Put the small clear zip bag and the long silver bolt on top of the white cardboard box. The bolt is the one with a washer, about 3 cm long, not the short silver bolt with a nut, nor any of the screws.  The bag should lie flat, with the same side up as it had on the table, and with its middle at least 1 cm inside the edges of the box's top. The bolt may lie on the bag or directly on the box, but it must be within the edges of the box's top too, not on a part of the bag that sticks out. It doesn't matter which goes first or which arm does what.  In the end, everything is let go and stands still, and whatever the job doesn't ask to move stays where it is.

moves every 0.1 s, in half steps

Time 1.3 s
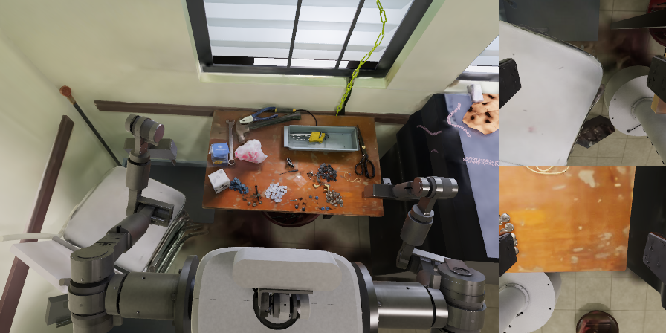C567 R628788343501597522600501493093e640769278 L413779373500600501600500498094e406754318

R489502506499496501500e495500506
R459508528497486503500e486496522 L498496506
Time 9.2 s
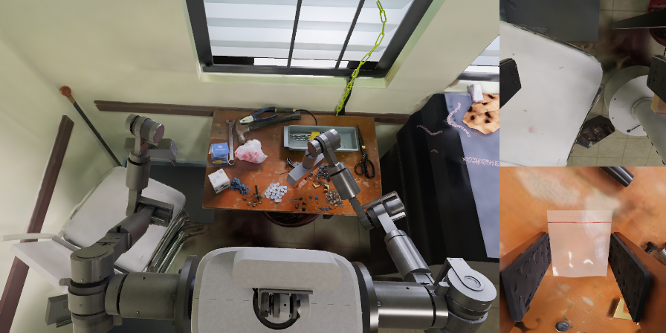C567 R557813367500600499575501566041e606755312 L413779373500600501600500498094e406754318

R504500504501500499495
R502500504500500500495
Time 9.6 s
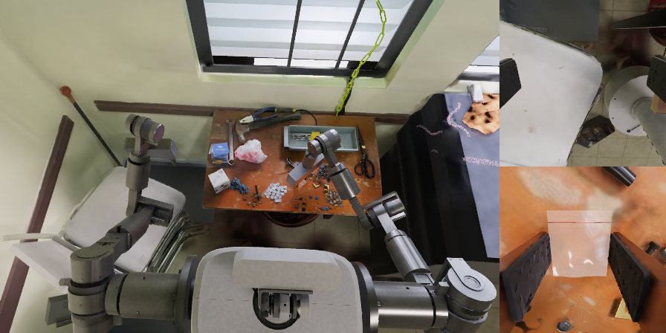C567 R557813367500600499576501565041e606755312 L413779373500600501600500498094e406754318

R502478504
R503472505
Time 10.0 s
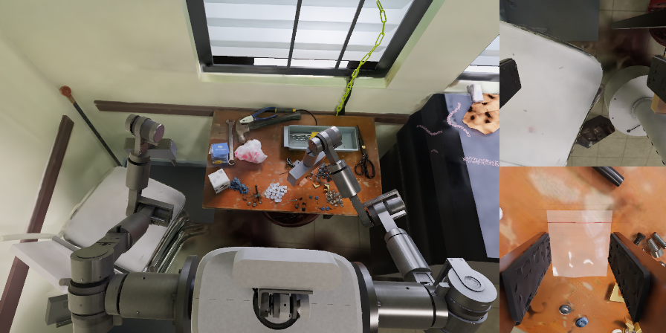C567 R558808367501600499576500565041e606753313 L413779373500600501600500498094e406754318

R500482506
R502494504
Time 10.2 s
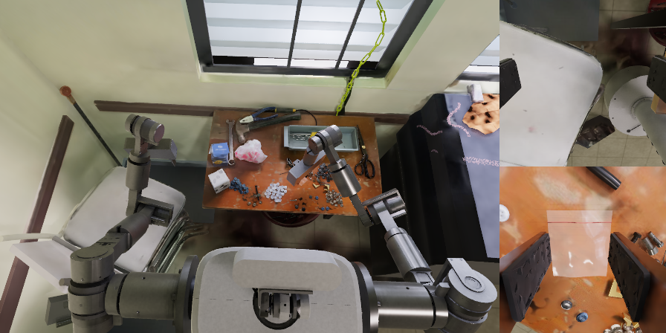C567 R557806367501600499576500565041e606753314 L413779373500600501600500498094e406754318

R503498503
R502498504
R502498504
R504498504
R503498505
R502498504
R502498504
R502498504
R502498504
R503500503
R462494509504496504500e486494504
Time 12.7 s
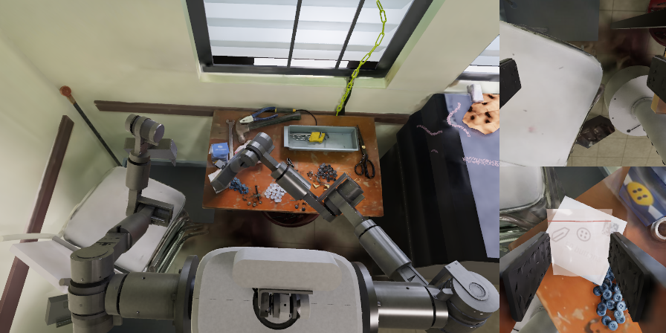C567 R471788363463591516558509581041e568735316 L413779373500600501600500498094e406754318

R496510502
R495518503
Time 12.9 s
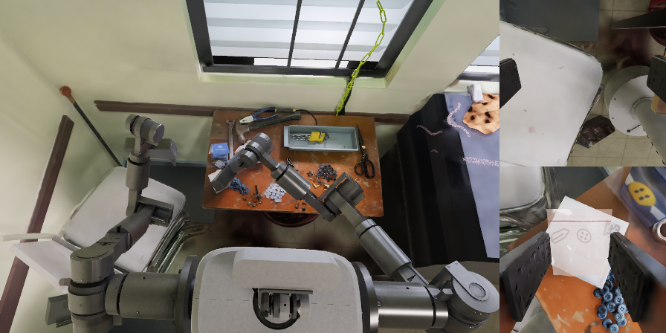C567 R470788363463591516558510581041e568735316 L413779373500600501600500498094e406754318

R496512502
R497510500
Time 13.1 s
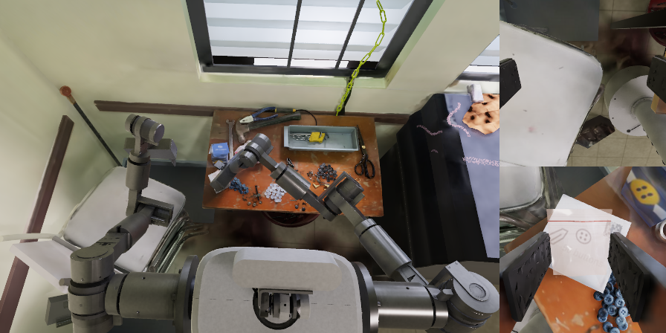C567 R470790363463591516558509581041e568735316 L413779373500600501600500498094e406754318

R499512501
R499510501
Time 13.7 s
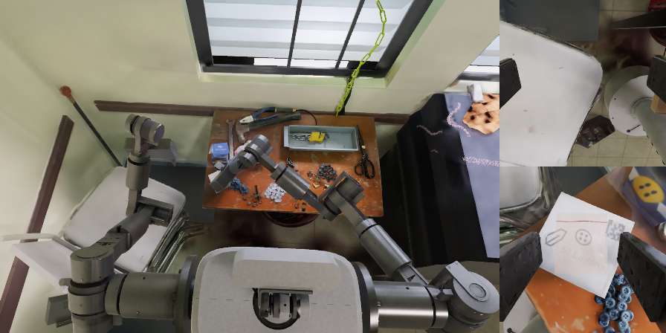C567 R470792363463591516559510580054e568735316 L413779373500600501600500498094e406754318

hold
hold
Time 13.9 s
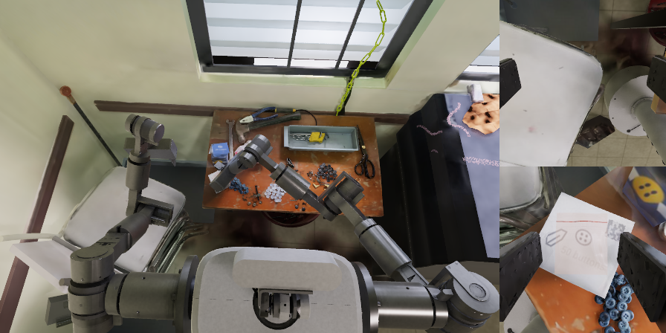C567 R470792363463591516559510580054e568735316 L413779373500600501600500498094e406754318

hold
R500494500
R500486500
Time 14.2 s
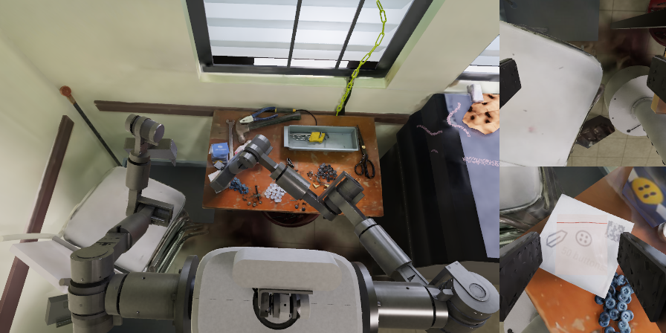C567 R469792363463591517559510580054e568735317 L413779373500600501600500498094e406754318

R500478500
R500474500
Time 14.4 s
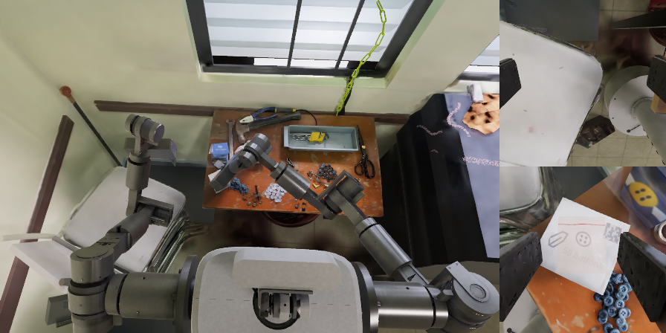C567 R470789363463591517559509580054e568734317 L413779373500600501600500498094e406754318

R501474501
R501474501
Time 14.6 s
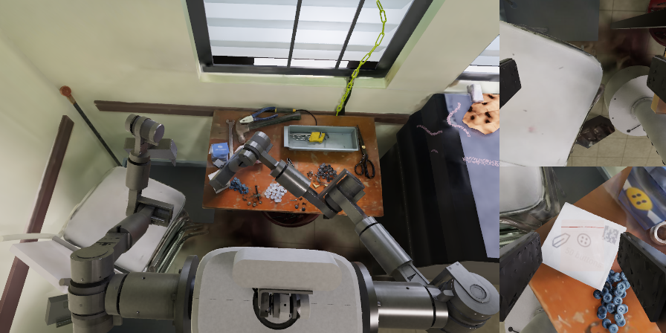C567 R470786363463591517559509580054e568733318 L413779373500600501600500498094e406754318

R500484500
R500496500
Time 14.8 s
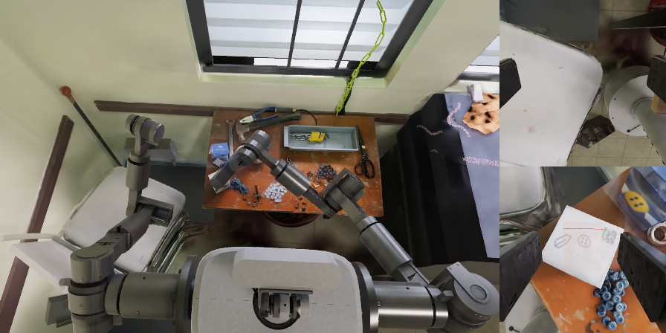C567 R470785363463591517559509580054e568732319 L413779373500600501600500498094e406754318

hold
hold
R507502498500496500500e504504501
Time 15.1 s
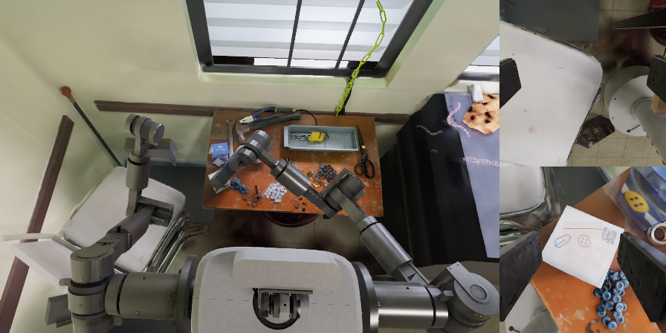C567 R470785363463591517558509581054e568732319 L413779373500600501600500498094e406754318

R527508497501490496500e514512499
R555520495501484490500e525524498
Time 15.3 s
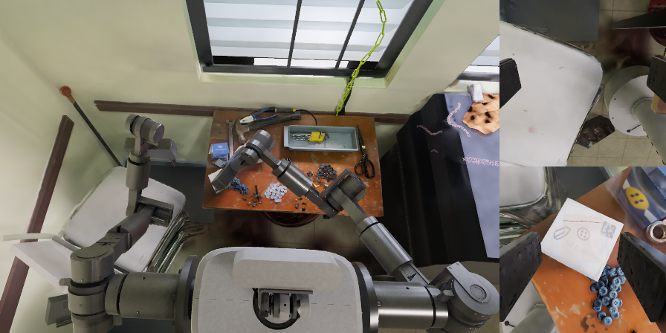C567 R473786362464592515554507584054e570734318 L413779373500600501600500498094e406754318

R580530491502478486500e538536493
R601536488503474481500e549544490
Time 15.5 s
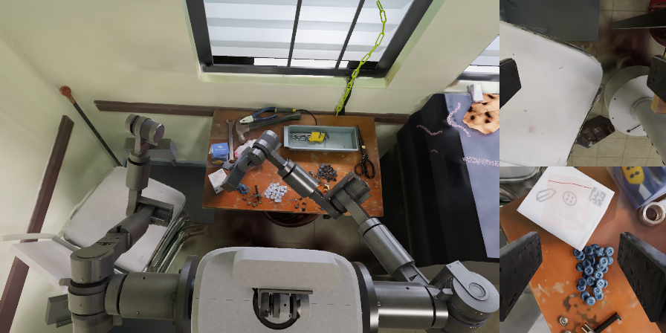C567 R483789361468594513546503589054e575738318 L413779373500600501600500498094e406754318

R621542484503470479500e557550487
R639544479501468477500e565556480
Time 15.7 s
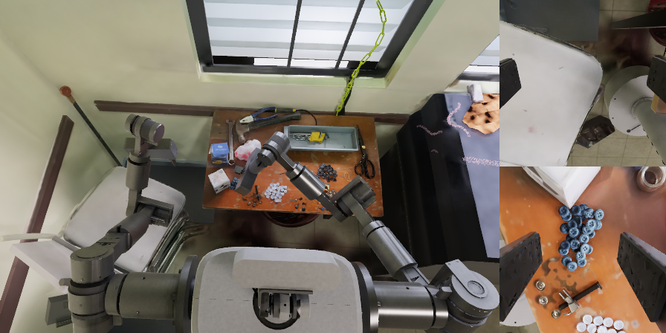C567 R493792360473596512537499593054e579742317 L413779373500600501600500498094e406754318

R648546471499466477500e569558473
R652546467499466477500e570558469
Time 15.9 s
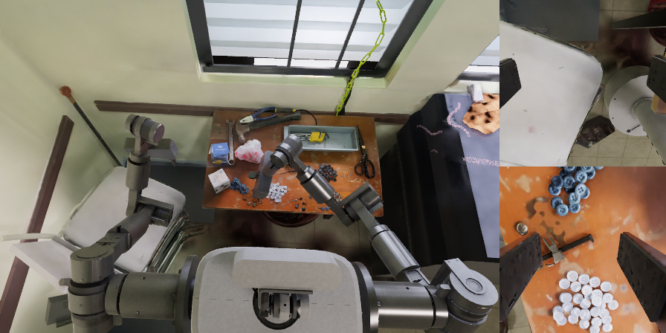C567 R508797357480598508524496597054e586748314 L413779373500600501600500498094e406754318

R651542463496470478500e569552465
R645536460494472479500e563546465
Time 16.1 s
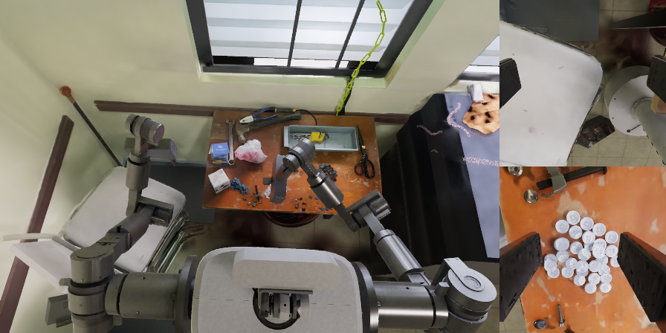C567 R529802352489599505508496600054e595755310 L413779373500600501600500498094e406754318

R628528458493476481500e556540464
R608522462493480483500e546532469
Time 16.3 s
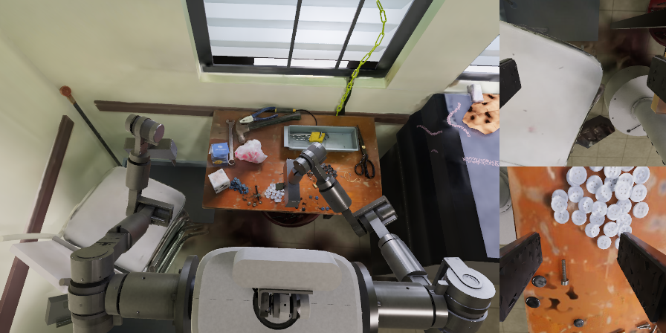C567 R539804349495600502500498600054e600758307 L413779373500600501600500498094e406754318

R580516470497486489500e538524475
R547510480497492495500e525514484
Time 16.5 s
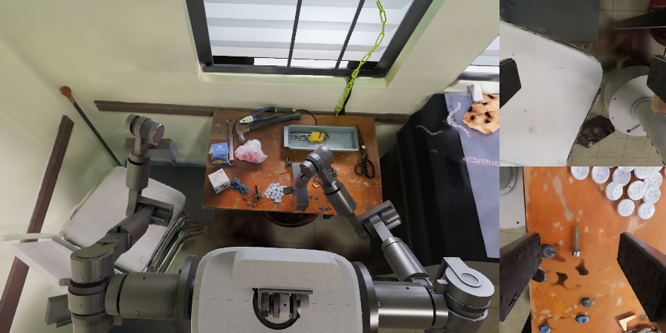C567 R549806345499600500494500600054e604761304 L413779373500600501600500498094e406754318

R518504492e508504494
R504502498
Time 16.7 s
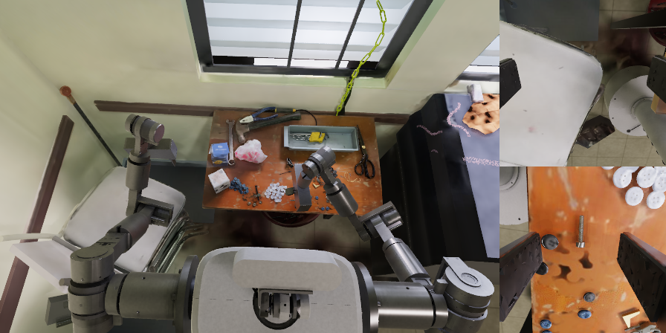C567 R551806344499600500493500600054e605761303 L413779373500600501600500498094e406754318

hold
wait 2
R500504500500502500495
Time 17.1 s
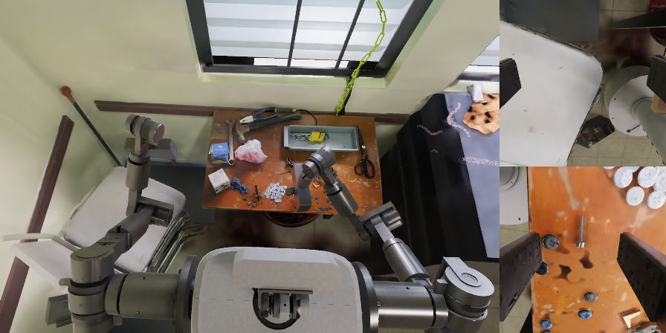C567 R551806344499600500493500600054e605761303 L413779373500600501600500498094e406754318

R501506501500504500495
R501506501500504500494
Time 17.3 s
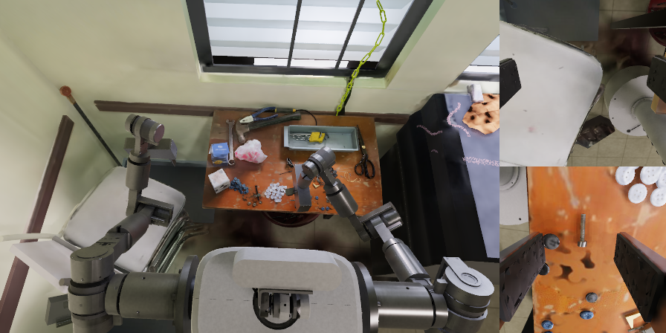C567 R551807344500600499494501600048e605762303 L413779373500600501600500498094e406754318

R500504500500502500494
R500506500500500500494
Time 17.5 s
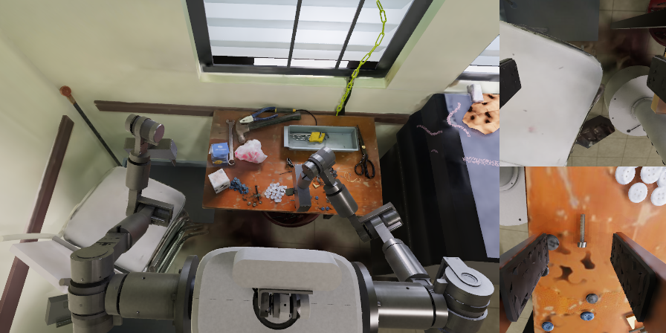C567 R551807344500600499495501600043e605762303 L413779373500600501600500498094e406754318

R500506500500502500494
R500504500500502500494
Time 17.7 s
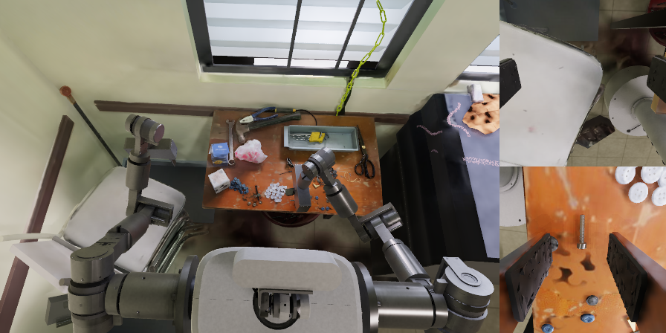C567 R551808344500600499495501600038e605762302 L413779373500600501600500498094e406754318

R500504500500500500494
R500506500500500500494
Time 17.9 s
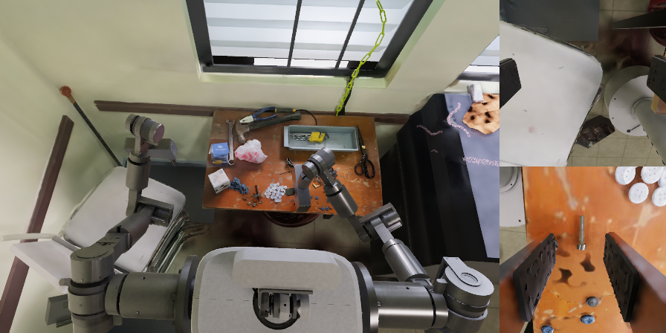C567 R551808344500600499496501600034e605762302 L413779373500600501600500498094e406754318

R500506500500502500494
R500504500500502500494
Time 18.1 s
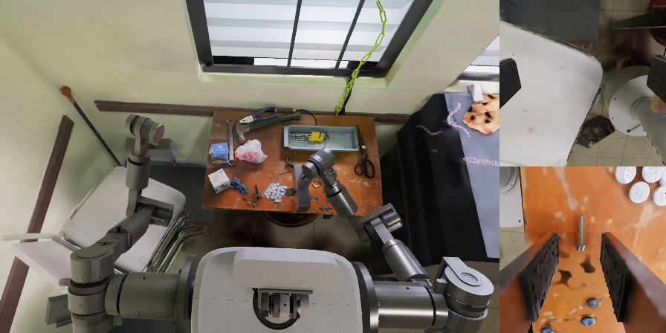C567 R551809344499600499496501600027e605762302 L413779373500600501600500498094e406754318

R501504501500500500494
R500504500500500500494
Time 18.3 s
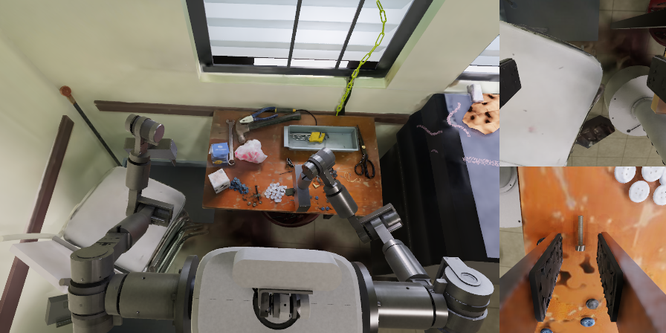C567 R551809344499600499497501600022e605762302 L413779373500600501600500498094e406754318

R500504500500500500494
R500506500
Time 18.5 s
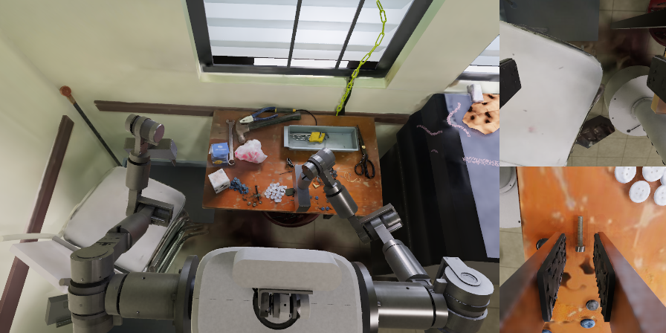C567 R551809344499600499497501600018e605762302 L413779373500600501600500498094e406754318

R500506500
hold
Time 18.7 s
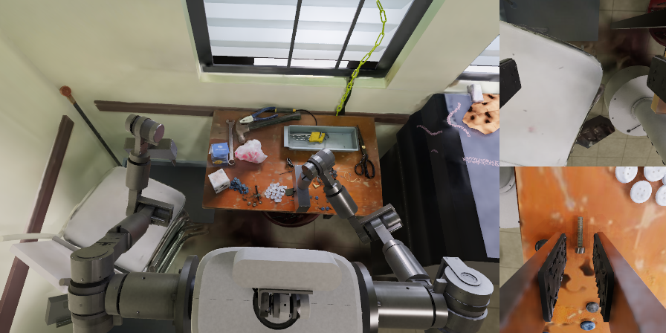C567 R551810344499600499497501600018e605763301 L413779373500600501600500498094e406754318

hold
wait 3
R500504500500504500500
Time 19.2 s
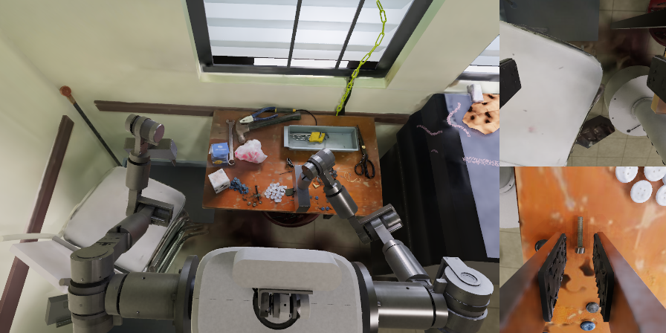C567 R551810344499600499497501600018e606763301 L413779373500600501600500498094e406754318

R497506500500506500500
R499508499
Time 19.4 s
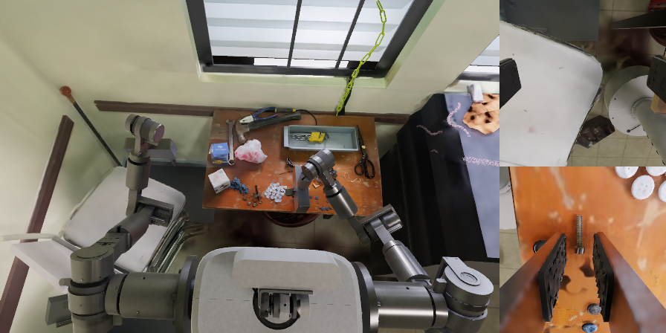C567 R551811344500600499499501600018e605763301 L413779373500600501600500498094e406754318

R500508500
R500508500
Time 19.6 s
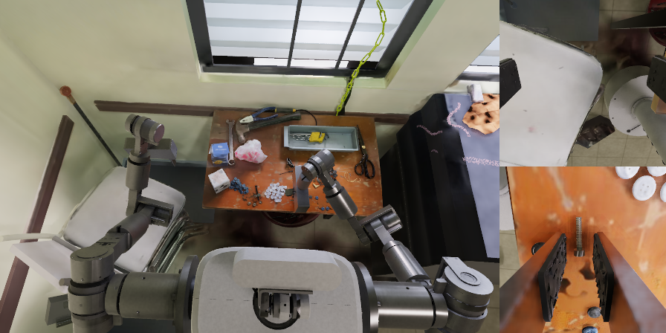C567 R551812344499600499499501600018e605763301 L413779373500600501600500498094e406754318

R500506500
R500502500500500500495
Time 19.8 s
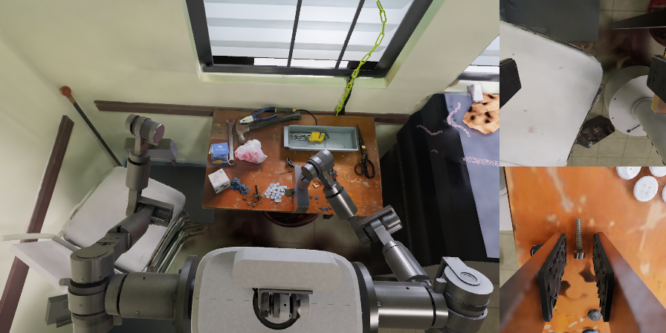C567 R551812344499600499499501600016e605763300 L413779373500600501600500498094e406754318

R500500500500500500495
R499500499500500500495
